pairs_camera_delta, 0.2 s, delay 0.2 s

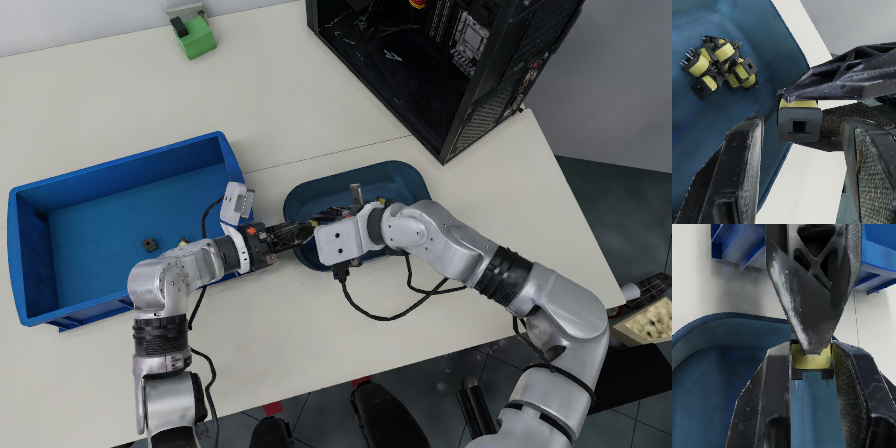R -28 2 675, -77 0 64, -18 -96 -23, 14. L -45 8 672, 87 -28 42, 46 11 -88, 32. Camera 761, 0 -37 -93

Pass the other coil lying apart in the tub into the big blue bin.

R: position x=+0 y=+0 z=+0 rotation rx=+0.0 ry=+0.1 rz=+0.0 grip=-14 | L: position x=+7 y=-4 z=+5 rotation rx=+0.2 ry=-0.8 rz=+0.1 grip=-4
